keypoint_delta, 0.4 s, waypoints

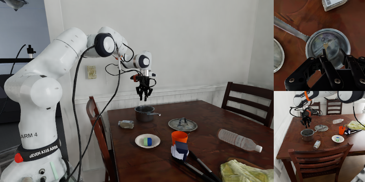R 37 330 1102, -11 98 -14, -82 0 58, 36. Camera 494, -1 23 97, 100 3 0

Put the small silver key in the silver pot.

done
